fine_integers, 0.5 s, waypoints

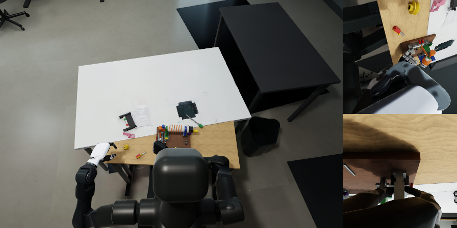R 427 96 46, 68 -5 -73, 4 100 -2, 15, tips -22 108 163, -23 145 179, -27 98 112, -47 103 114, -64 103 107. L 328 337 195, 16 -72 -68, 96 -5 28, 27, tips 47 109 158, 49 161 162, 42 111 103, 62 113 95, 77 117 89. Camera -90 27 1272, 52 -1 -85, -1 -100 0
42717,9551,4561,408,23922,-476,1514,-2201,10824,16287,-2316,14471,17919,-2707,9783,11224,-4652,10281,11358,-6352,10290,10712,32839,33691,19517,18117,15170,-4800,2749,4744,10915,15802,4941,16079,16237,4200,11111,10256,6170,11312,9515,7744,11732,8897

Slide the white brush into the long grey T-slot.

43228,9514,4497,511,23953,-662,0,-2200,10806,16296,-2315,14463,17917,-2704,9786,11209,-4652,10281,11358,-6352,10290,10712,32839,33635,19484,18083,15160,-4809,3023,4743,10934,15798,4937,16006,16226,4200,11111,10256,6170,11312,9515,7742,11733,8893
